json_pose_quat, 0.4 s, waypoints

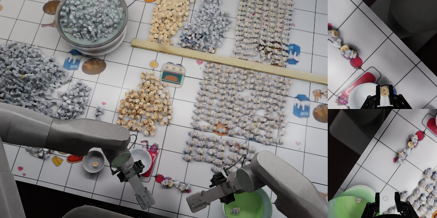R 217 -195 138, -15 21 -97, 81 59 0, 29. L 213 69 66, -16 -17 -97, -71 70 0, 17. Camera 137 -48 1104, 30 6 -95, 21 -98 0
{"right": {"position": [0.217, -0.195, 0.138], "rotation": [0.114, -0.451, -0.883, -0.059], "gripper": 0.029}, "left": {"position": [0.213, 0.069, 0.066], "rotation": [0.107, 0.385, -0.915, 0.046], "gripper": 0.017}}

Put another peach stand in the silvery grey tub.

{"right": {"position": [0.219, -0.083, 0.094], "rotation": [0.111, -0.518, -0.845, -0.069], "gripper": 0.028}, "left": {"position": [0.234, 0.188, 0.065], "rotation": [0.095, 0.473, -0.875, 0.050], "gripper": 0.001}}
